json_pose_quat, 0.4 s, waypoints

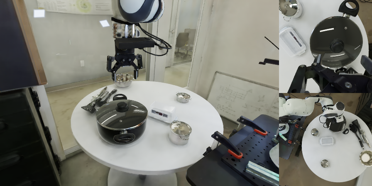R 532 284 277, -3 2 -100, 14 99 2, 88. Camera 33 553 502, 74 -51 -45, -55 -83 3
{"arm": {"position": [0.532, 0.284, 0.277], "rotation": [0.018, -0.072, -0.997, -0.009], "gripper": 0.088}}

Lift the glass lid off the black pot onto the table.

{"arm": {"position": [0.555, 0.294, 0.207], "rotation": [0.003, -0.077, -0.997, 0.003]}}
